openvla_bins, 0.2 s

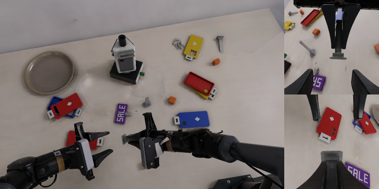R -31 141 648, -81 9 58, -15 -99 -6, 11. L -108 146 622, 77 -19 61, 19 98 7, 49. Camera 764, 0 -38 -92

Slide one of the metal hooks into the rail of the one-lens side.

127 124 127 125 125 137 0 114 116 124 136 120 114 128
